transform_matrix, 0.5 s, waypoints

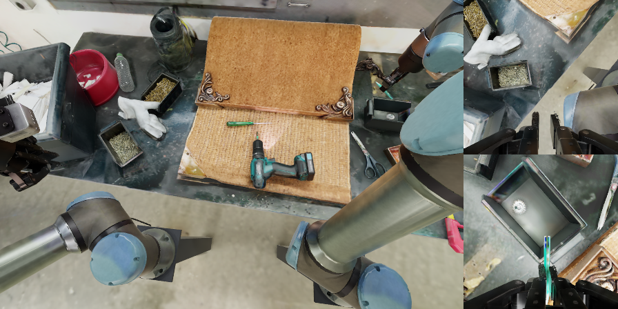R 634 -458 144, 4 3 -100, -66 75 -1, 6. L 185 413 394, 17 17 -97, -80 -56 -24, 16. Camera 85 3 767, 36 9 -93, 11 -99 -6
right matrix: -0.748 -0.663 0.044 0.634 -0.662 0.749 0.027 -0.458 -0.050 -0.009 -0.999 0.144; gripper: 0.006
left matrix: 0.579 -0.797 0.172 0.185 -0.814 -0.556 0.167 0.413 -0.037 -0.236 -0.971 0.394; gripper: 0.016

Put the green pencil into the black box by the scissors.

right matrix: -0.843 -0.536 0.046 0.595 -0.535 0.844 0.031 -0.509 -0.055 0.002 -0.998 0.140; gripper: 0.000
left matrix: 0.581 -0.796 0.172 0.185 -0.813 -0.557 0.167 0.413 -0.037 -0.236 -0.971 0.394
